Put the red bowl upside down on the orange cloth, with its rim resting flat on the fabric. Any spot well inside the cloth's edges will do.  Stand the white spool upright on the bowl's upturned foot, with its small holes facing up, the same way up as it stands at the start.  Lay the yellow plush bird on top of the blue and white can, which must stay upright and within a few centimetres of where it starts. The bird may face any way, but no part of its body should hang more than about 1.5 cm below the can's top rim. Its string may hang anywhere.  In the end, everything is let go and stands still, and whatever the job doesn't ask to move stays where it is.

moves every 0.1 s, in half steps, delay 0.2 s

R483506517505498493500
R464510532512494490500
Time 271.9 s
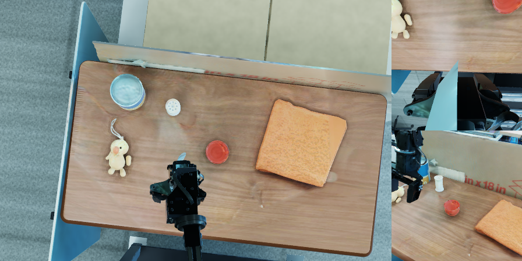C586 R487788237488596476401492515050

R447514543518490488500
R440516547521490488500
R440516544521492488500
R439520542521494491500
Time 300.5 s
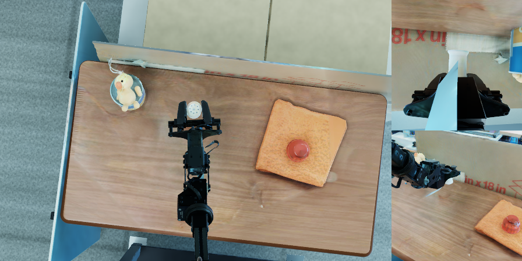C586 R498792281498536593600496503028

R550484480500514500500
R549490478497516500500
R561492473497520500500
R576488469500524500500
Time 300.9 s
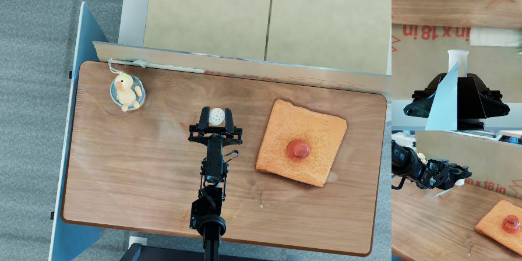C586 R509788278509536593600497492028

R552492478498516501500
R549496478497516500500
R562496475497520500500
R577494468498524501500
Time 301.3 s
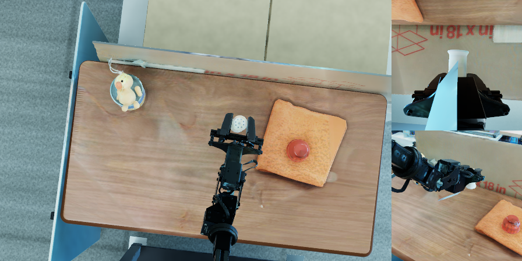C586 R519785274520536591598497480028

R551498477498516501500
R550500480500516500500
R563504477498520501500
R577502474500524500500
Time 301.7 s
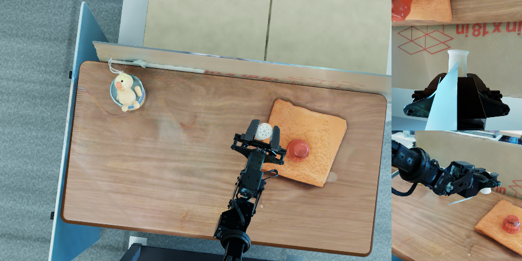C586 R531784270531536588595497468028

R552504481499516498500
R543512483497514500500
R543522483498514501500
R547522482498514501500
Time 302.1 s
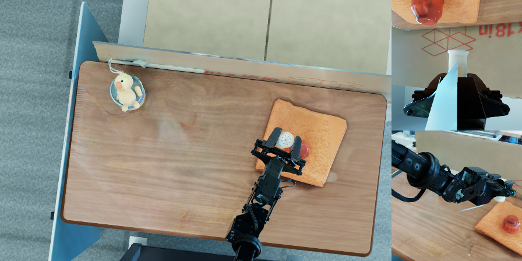C586 R541785266541537584590497457028

R540518486500512500500
R532514489500510500500
R525512490499508498500
R516506495
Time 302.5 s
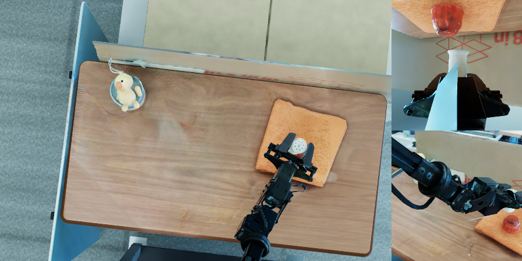C586 R548789263547538580587496450028

R509508495
R506512495
R506518492498502501500
R504520492
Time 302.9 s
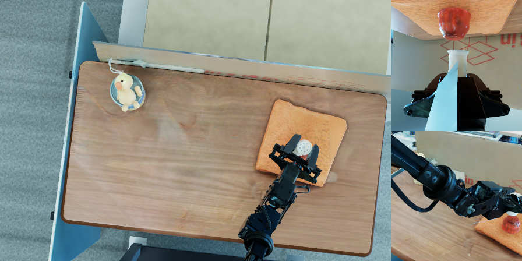C586 R550790263549537579586497448028

R505520491496504501500
R502514493
R503508495
R502506496
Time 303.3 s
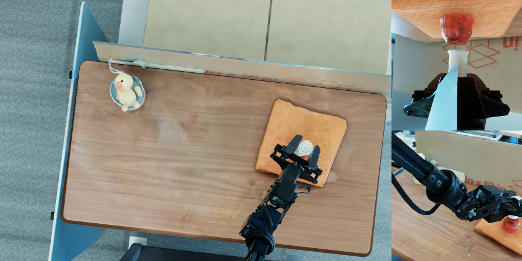C586 R551792263550538578585496447028

R502506496
R502504496
R502504496
R502504496
R502504496
R502504496
hold
R502504496
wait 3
R502506499
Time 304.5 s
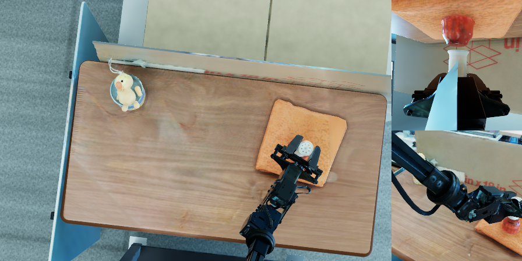C586 R551792263550538578585496447028

R503512497
R503514497
R500512497
R499508498500502500522
R499506498500502503522
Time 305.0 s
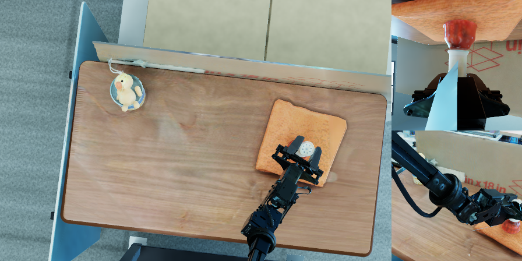C586 R552794262551537577584496446028

R497506497498500501514
hold
R497504500
R497504500
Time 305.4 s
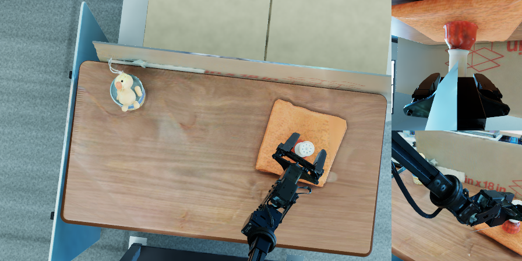C586 R552794262551537578584496446049

R497502500
R488488492498498501500
R480470485501496502500
R469450471
R463438458
R466444458
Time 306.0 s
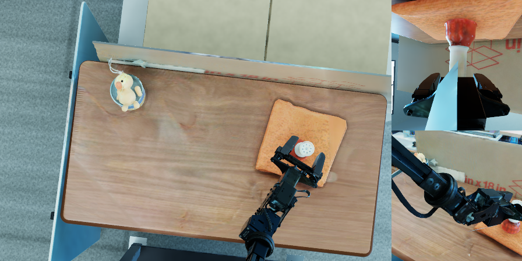C586 R550790259551537578584496446049

R473452467503498500500
R483474483
R492490494
R496502498
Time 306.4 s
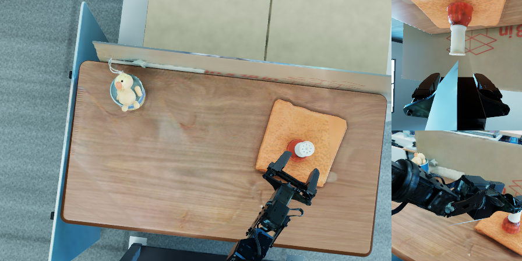C586 R546781253551536578584497447049

R496502498
R496502498
R496502498
R496502498
R496502498
R496504498
R496502498
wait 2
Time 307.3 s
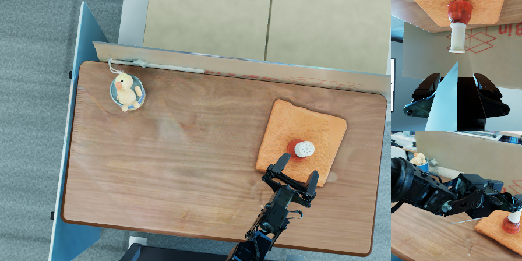C586 R545781252551536578584497447049

hold
hold
hold
hold
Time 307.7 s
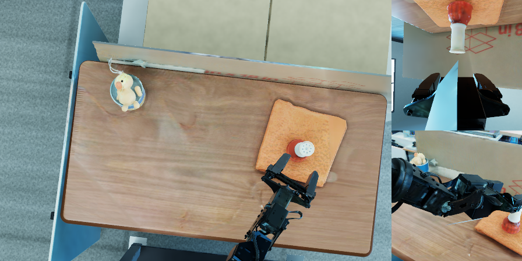C586 R545781252551536578584497447049

hold
hold
hold
hold
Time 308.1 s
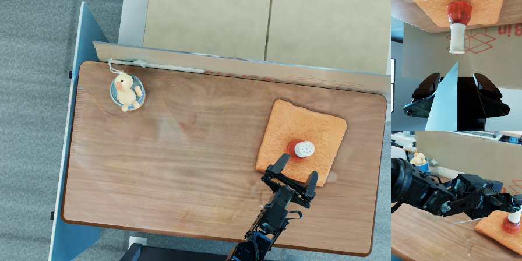C586 R545781252551537578585497447049

hold
hold
hold
hold
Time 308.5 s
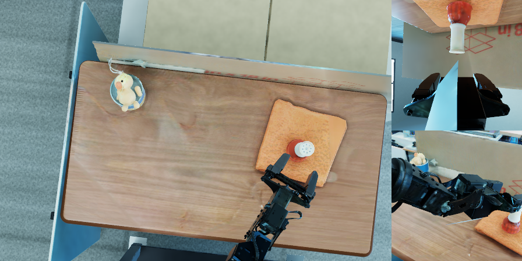C586 R545781252551537578585497447049

done
